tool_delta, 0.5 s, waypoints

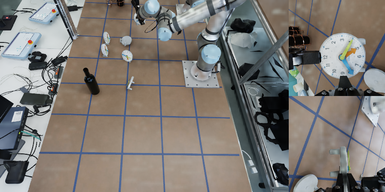R -22 774 1162, 30 71 -64, 29 -71 -65, 10. L -22 776 1081, -29 71 64, 29 71 -64, 0. Camera 1008, 3 88 48, 100 -4 0

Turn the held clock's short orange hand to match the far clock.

R500500500500500500490 L504505505500500500500
